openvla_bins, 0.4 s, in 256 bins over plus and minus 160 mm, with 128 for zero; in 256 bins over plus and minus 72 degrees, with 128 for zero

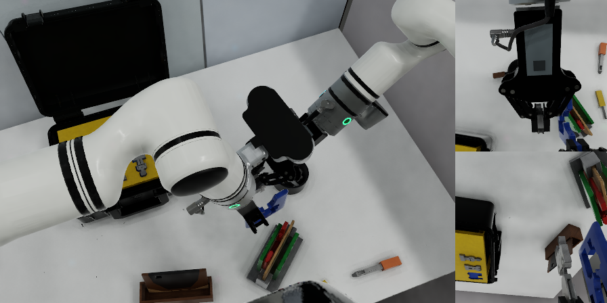R 43 45 656, -67 64 39, 51 77 -38, 8. L 35 89 625, 20 31 93, 51 78 -37, 7. Camera 841, 0 -48 -88

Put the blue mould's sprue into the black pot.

131 109 125 131 128 132 0 138 137 128 125 122 118 0
